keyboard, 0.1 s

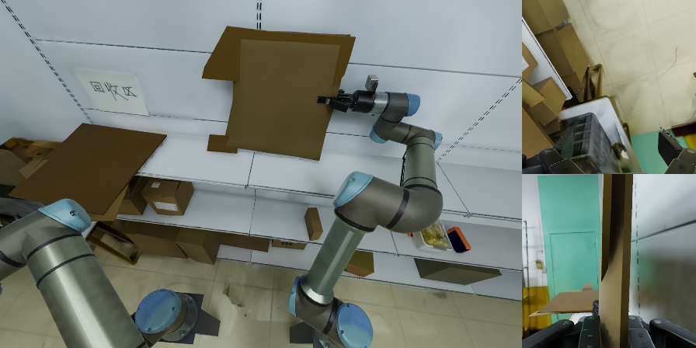R 231 359 674, -99 1 14, 14 6 99, 19. L -655 552 197, -41 88 23, -46 2 -89, 87. Camera 1184, 2 76 65, 100 -3 0

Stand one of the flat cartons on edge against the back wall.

R> d1 w1 x19
